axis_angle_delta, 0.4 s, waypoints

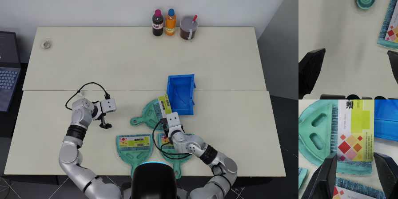R 339 -62 57, 69 21 -69, 30 -96 1, 45. L 347 202 105, 11 -39 -91, -96 -29 1, 82. Camera -30 0 1117, 41 3 -91, 2 -100 -2

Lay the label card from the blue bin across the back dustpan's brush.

right position: -0.2 0.4 -1.0; rotation: 0.58 0.66 0.47 0.4; gripper: 3.4
left position: 0.0 0.0 0.0; rotation: 0.80 -0.56 0.21 0.2; gripper: 8.3
